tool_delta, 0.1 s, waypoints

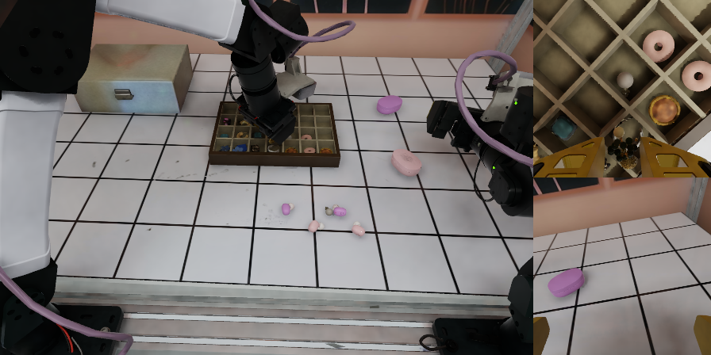R 358 367 501, 14 23 96, 98 11 -17, 93. L 12 413 513, 20 95 24, 69 4 -73, 17. Camera 468, 0 72 69, 100 1 0

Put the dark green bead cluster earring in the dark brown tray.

R500500500500500500500 L524482497506517478499
